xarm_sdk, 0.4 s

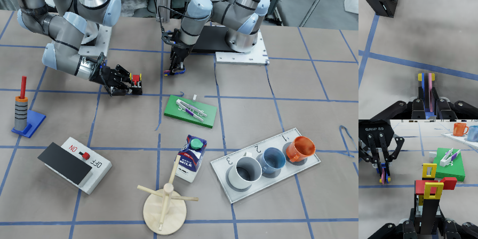R 299 -104 29, 1 87 -50, 100 -1 0, 35. L 196 44 17, 6 -26 -97, -98 -21 0, 15. Camera 881 -1 772, -51 8 -86, 2 100 8
right.set_servo_cartesian([299.3, -104.4, 28.5, 179.8, -60.0, 89.7])
right.set_gripper_position(342)
left.set_servo_cartesian([195.8, 43.6, 17.4, -179.9, -15.1, -78.1])
left.set_gripper_position(143)

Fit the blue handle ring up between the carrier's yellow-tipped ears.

right.set_gripper_position(0)
left.set_servo_cartesian([196.2, 43.9, 30.5, -180.0, -15.2, -78.1])
left.set_gripper_position(0)
